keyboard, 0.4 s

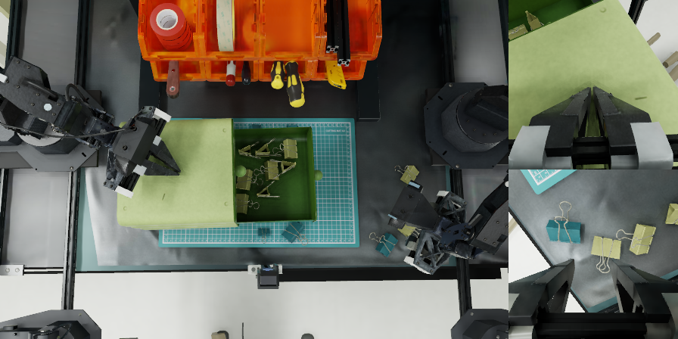R 327 903 38, -14 98 10, 50 -2 87, 34. L -142 771 137, 68 67 -30, -40 0 -92, 0. Camera 1008, 0 98 18, 100 0 0

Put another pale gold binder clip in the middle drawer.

R> d26 f40 s3 e8
